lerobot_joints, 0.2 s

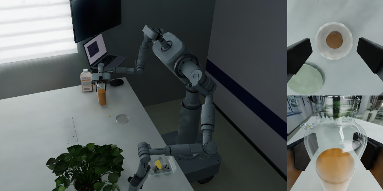R joints -50 66 111 -86 103 97 -86, 619 -313 190, 24 95 -18, 97 -25 0, 64. L joints 8 40 -54 -75 -66 86 40, 656 634 105, 13 -15 -98, -76 -65 0, 88. Base. Head 0 60. Camera 932 1509 1373, -29 -77 -56, -94 35 0
{"right_j1.pos": -50.1, "right_j2.pos": 65.6, "right_j3.pos": 110.6, "right_j4.pos": -86.0, "right_j5.pos": 102.8, "right_j6.pos": 96.9, "right_j7.pos": -86.4, "right_grip.pos": 73, "left_j1.pos": 7.8, "left_j2.pos": 40.2, "left_j3.pos": -54.5, "left_j4.pos": -75.4, "left_j5.pos": -65.9, "left_j6.pos": 86.2, "left_j7.pos": 39.6, "left_grip.pos": 100, "forward.pos": 0.0, "left.pos": 0.0, "turn_left.pos": 0.0, "pan.pos": 0.0, "tilt.pos": 59.9}

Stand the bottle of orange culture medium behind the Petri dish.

{"right_j1.pos": -49.4, "right_j2.pos": 66.3, "right_j3.pos": 109.8, "right_j4.pos": -85.6, "right_j5.pos": 102.0, "right_j6.pos": 95.7, "right_j7.pos": -86.5, "right_grip.pos": 27, "left_j1.pos": 7.8, "left_j2.pos": 40.2, "left_j3.pos": -54.5, "left_j4.pos": -75.4, "left_j5.pos": -65.9, "left_j6.pos": 86.2, "left_j7.pos": 39.5, "left_grip.pos": 99, "forward.pos": 0.0, "left.pos": 0.0, "turn_left.pos": -0.1, "pan.pos": 0.0, "tilt.pos": 59.9}
